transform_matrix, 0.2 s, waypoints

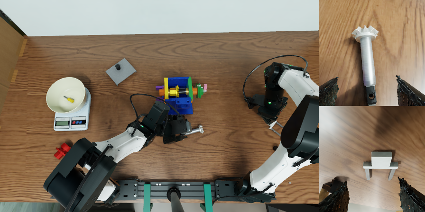R 281 -397 56, -35 -32 -88, 74 -66 -6, 48. L 227 -34 56, 8 -75 -66, -99 -13 3, 50. Camera 68 33 799, 34 4 -94, 0 -100 -4
right matrix: 0.566 0.745 -0.353 0.281 0.678 -0.664 -0.315 -0.397 -0.469 -0.061 -0.881 0.056; gripper: 0.048
left matrix: 0.103 -0.992 0.076 0.227 -0.652 -0.125 -0.748 -0.034 0.751 0.027 -0.659 0.056; gripper: 0.050

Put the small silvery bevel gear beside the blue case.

right matrix: 0.585 0.734 -0.345 0.284 0.644 -0.679 -0.353 -0.409 -0.493 -0.015 -0.870 0.059
left matrix: 0.094 -0.991 0.095 0.233 -0.654 -0.134 -0.744 -0.038 0.750 0.008 -0.661 0.059
